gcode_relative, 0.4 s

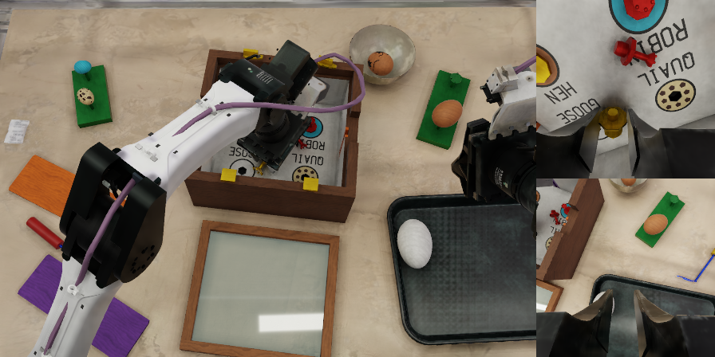R 305 -272 202, 74 19 -65, 25 -97 0, 25. L 396 1 31, 21 -16 -96, -60 -80 0, 30. Camera 0 2 855, 40 0 -92, -1 -100 0

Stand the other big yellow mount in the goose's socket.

T1 G91 G1 X-30.7 Y11.9 Z5.2 A-5.7 B-2.1 C6.0 S26.0
T2 G91 G1 X-3.9 Y3.1 Z29.1 A0.2 B0.6 C-0.4 S18.9
